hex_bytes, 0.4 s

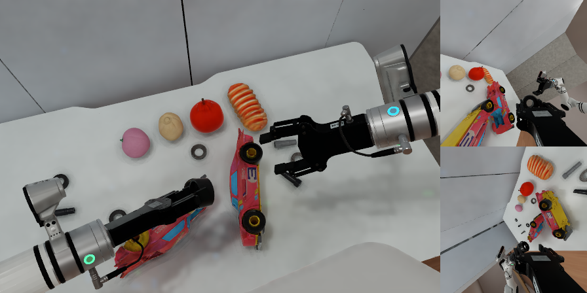R 85 471 226, -88 47 -4, 43 77 -46, 57. L -42 507 172, 82 24 52, 47 -80 -37, 47. Camera 748, 0 89 45, 100 0 0

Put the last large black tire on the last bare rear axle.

85884B7D05E09755F80FE6F665B619AD165E8E9F2A
